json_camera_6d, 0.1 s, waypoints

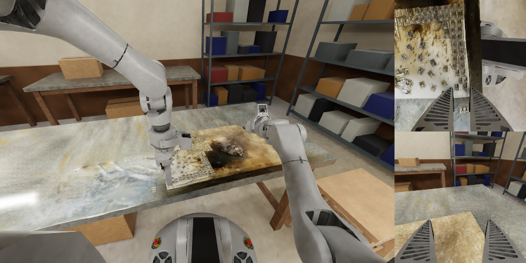R 276 -49 868, 2 -14 99, 100 -1 -2, 119. L -111 188 636, 0 84 55, 21 54 -82, 36. Base. Camera 547, 0 -84 -55
{"right": {"position": [0.276, -0.049, 0.868], "rotation": [-0.010, -0.990, -0.140, 1.000, -0.006, -0.025], "gripper": 0.119}, "left": {"position": [-0.111, 0.188, 0.636], "rotation": [0.978, -0.117, 0.172, 0.208, 0.535, -0.819], "gripper": 0.036}, "base": [0.000, 0.000, 0.000]}

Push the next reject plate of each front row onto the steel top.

{"right": {"position": [0.276, -0.049, 0.868], "rotation": [-0.010, -0.990, -0.141, 1.000, -0.006, -0.025], "gripper": 0.119}, "left": {"position": [-0.111, 0.188, 0.636], "rotation": [0.979, -0.123, 0.164, 0.205, 0.543, -0.814], "gripper": 0.017}, "base": [0.000, 0.000, 0.001]}
